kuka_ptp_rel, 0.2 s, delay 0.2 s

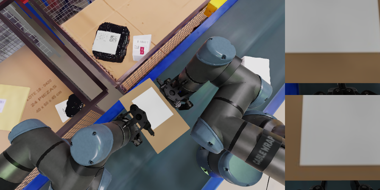R joints -36 -67 -140 -59 106 -75, 222 -93 539, -19 22 -96, 77 63 -1, 40. L joints -124 -42 -151 -61 85 16, 113 44 541, 18 -22 -96, -77 -64 0, 0. Camera 75 -1 1147, 27 4 -96, 5 -100 -2

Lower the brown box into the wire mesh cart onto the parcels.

R: PTP_REL {A1 0.10, A2 0.86, A3 1.41, A4 -2.24, A5 0.00, A6 0.10}
R: GRIP(39.0)
L: PTP_REL {A1 0.09, A2 0.56, A3 1.67, A4 -2.27, A5 -0.03, A6 0.09}
L: GRIP(0.0)
